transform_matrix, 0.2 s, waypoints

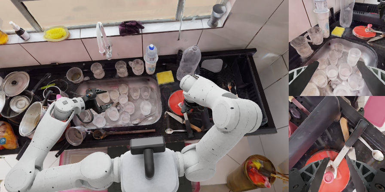R 285 -268 118, -16 -14 -98, -66 75 1, 40. L 382 188 184, 39 -72 -57, -88 -47 0, 82. Camera -7 5 1182, 35 -1 -94, -8 -100 -1
right matrix: -0.732 -0.661 -0.163 0.285 -0.647 0.750 -0.137 -0.268 0.213 0.005 -0.977 0.118; gripper: 0.040
left matrix: 0.267 -0.883 0.386 0.382 -0.506 -0.470 -0.724 0.188 0.820 -0.002 -0.572 0.184; gripper: 0.082

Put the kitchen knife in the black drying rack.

right matrix: -0.626 -0.751 -0.210 0.264 -0.715 0.661 -0.229 -0.231 0.311 0.007 -0.950 0.081
left matrix: 0.267 -0.883 0.386 0.382 -0.506 -0.470 -0.724 0.188 0.820 -0.002 -0.572 0.183
